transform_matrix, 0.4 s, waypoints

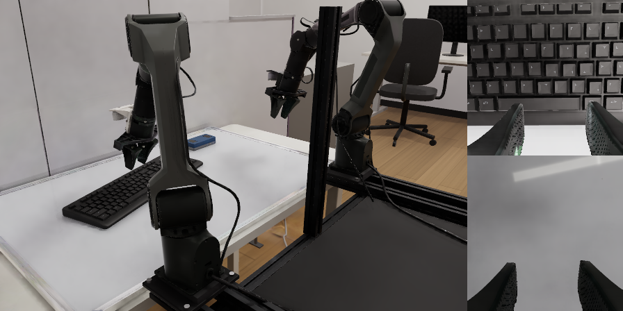R 242 -318 160, 25 13 -96, -17 -97 -18, 39. L 357 143 111, 26 10 -96, 25 -97 -4, 39. Camera -427 667 480, 61 -70 -36, -75 -66 0
right matrix: 0.954 -0.170 0.248 0.242 -0.207 -0.969 0.133 -0.318 0.218 -0.178 -0.960 0.160; gripper: 0.039
left matrix: 0.931 0.254 0.260 0.357 0.235 -0.966 0.104 0.143 0.278 -0.036 -0.960 0.111; gripper: 0.039

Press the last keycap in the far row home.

right matrix: 0.953 -0.170 0.249 0.242 -0.208 -0.969 0.133 -0.317 0.219 -0.178 -0.959 0.160; gripper: 0.040
left matrix: 0.914 0.261 0.311 0.345 0.240 -0.965 0.104 0.149 0.327 -0.020 -0.945 0.126; gripper: 0.040
